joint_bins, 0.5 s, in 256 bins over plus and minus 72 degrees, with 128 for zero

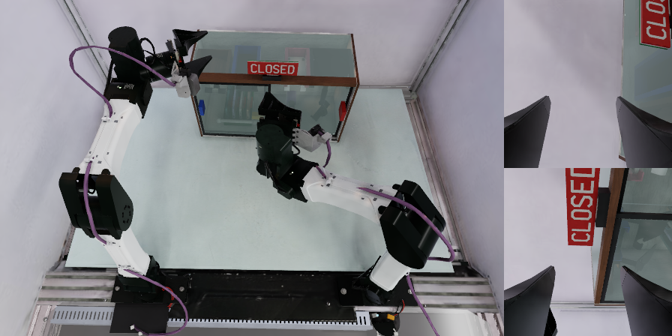R joints 52 96 67 25 65 89, 395 -19 314, 98 -21 -2, -4 -6 -100, 60. L joints -4 102 98 1 64 78, 489 140 417, 38 -92 -1, -21 -8 -97, 61. Camera -169 6 955, 51 2 -86, 2 -100 -2

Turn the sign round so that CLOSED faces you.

128 128 128 129 127 128 178 128 128 128 128 128 128 184
